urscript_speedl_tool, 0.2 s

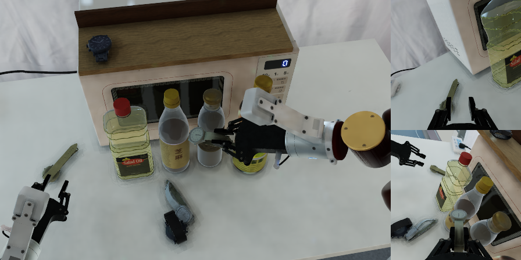R 45 633 457, -80 47 37, 23 -32 92, 15. L -282 743 420, 12 21 97, 93 32 -19, 30. Camera 833, 0 80 60, 100 0 0

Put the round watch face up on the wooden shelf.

speedl(in_tool([0.079, 0.083, -0.058, 0.05, -0.17, 0.31]), a=5) # right
rq_move(255) # right
speedl(in_tool([-0.046, -0.033, 0.046, -0.19, -0.14, 0.30]), a=5) # left
rq_move(153) # left
